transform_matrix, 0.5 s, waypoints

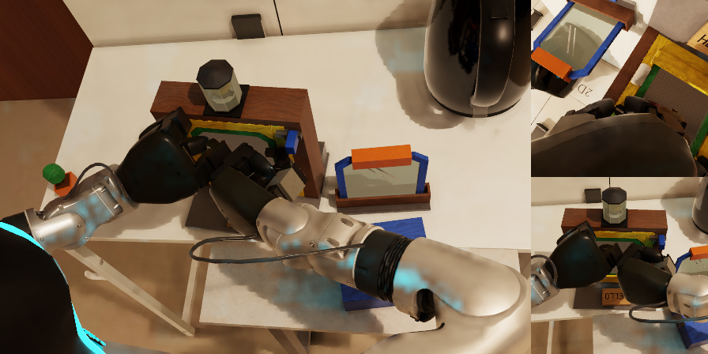R 331 -35 137, 86 -25 -44, -2 85 -53, 12, tips -29 75 125, -25 94 120, -56 44 54. L 348 67 153, 86 -12 -50, 2 -97 25, 0, tips 5 84 126, 0 88 129, 43 41 59. Camera 22 -196 708, 44 27 -86, 21 -96 -20
right matrix: -0.504 -0.017 0.864 0.331 -0.461 0.851 -0.252 -0.035 -0.731 -0.525 -0.436 0.137; gripper: 0.012; thumb: -0.029 0.075 0.125; index: -0.025 0.094 0.120; middle: -0.056 0.044 0.054
left matrix: 0.513 0.017 0.858 0.348 0.226 -0.967 -0.116 0.067 0.828 0.253 -0.500 0.153; gripper: 0.000; thumb: 0.005 0.084 0.126; index: 0.000 0.088 0.129; middle: 0.043 0.041 0.059

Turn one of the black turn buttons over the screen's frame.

right matrix: -0.500 -0.025 0.866 0.330 -0.506 0.820 -0.269 -0.034 -0.703 -0.572 -0.422 0.138; gripper: 0.034; thumb: -0.030 0.069 0.126; index: -0.026 0.098 0.121
left matrix: 0.508 0.027 0.861 0.348 0.231 -0.967 -0.106 0.068 0.830 0.253 -0.498 0.153; thumb: 0.005 0.085 0.126
